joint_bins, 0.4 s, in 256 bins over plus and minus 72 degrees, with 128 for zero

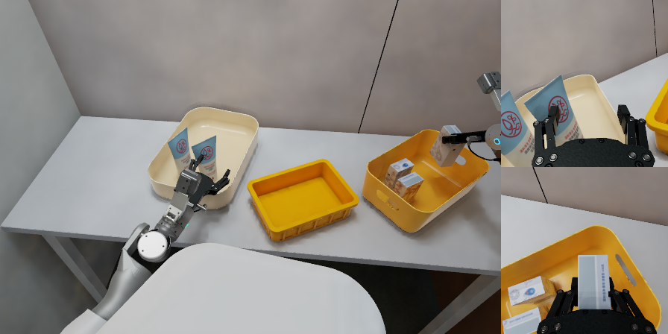R joints 83 50 -68 -34 47 44 38, 678 -502 185, 70 13 -70, 18 -98 0, 31. L joints -13 25 26 -95 -13 2 1, 589 121 141, 91 -39 9, -36 -89 -29, 72. Camera -13 -10 769, 69 4 -72, 6 -100 0

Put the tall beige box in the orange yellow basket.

113 124 131 134 133 113 123 86 128 128 128 128 128 128 128 255
